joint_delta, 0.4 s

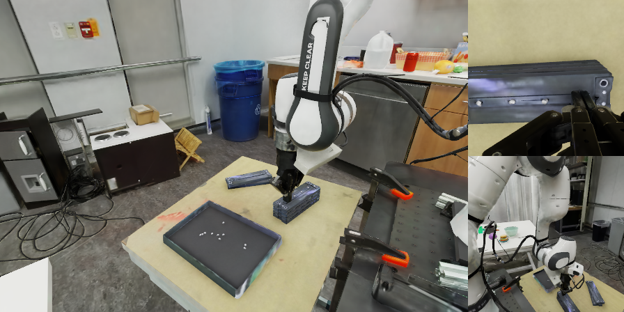R joints -8 35 0 -146 -4 181 13, 405 -52 -47, -1 0 -100, 29 96 0, 5. Camera 180 489 398, 54 -70 -47, -81 -59 -4

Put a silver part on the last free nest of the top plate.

R486499507500487501489495
